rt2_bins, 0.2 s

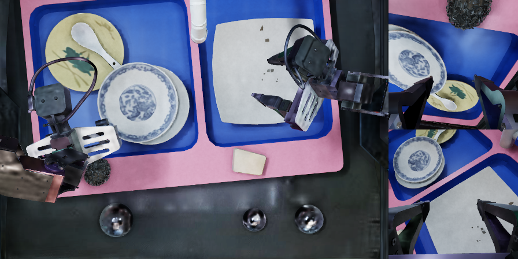R 83 -133 163, 22 70 -68, 89 -43 -16, 63. L -10 195 113, 31 2 -95, -23 97 -6, 57. Camera -2 0 859, -1 -1 -100, 0 -100 1

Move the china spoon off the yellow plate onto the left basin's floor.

0 128 128 128 128 128 128 0 146 128 126 126 138 145 26
